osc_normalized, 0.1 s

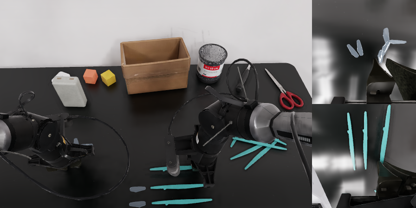R 260 -71 25, 1 6 -100, 100 5 2, 6. L 273 249 17, 14 1 -99, 18 -98 2, 27. Camera 22 29 593, 61 0 -79, -1 -100 -1

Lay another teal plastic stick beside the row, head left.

[0.002, -0.006, -0.006, 0.000, 0.000, 0.000, 1.00, -0.002, -0.001, 0.002, 0.000, 0.000, 0.000, 0.47]
